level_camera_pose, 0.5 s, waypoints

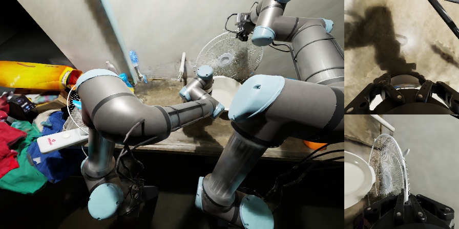R 378 379 766, 0 77 64, 5 -64 77, 9. L 208 687 502, 22 97 12, -49 0 87, 87. Camera 772, -4 86 51, 100 5 0
R594595441500577564505436577009 L552672375522597512451500587087

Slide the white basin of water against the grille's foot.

R594595441500577564505436577000 L554672376523597512453500588087
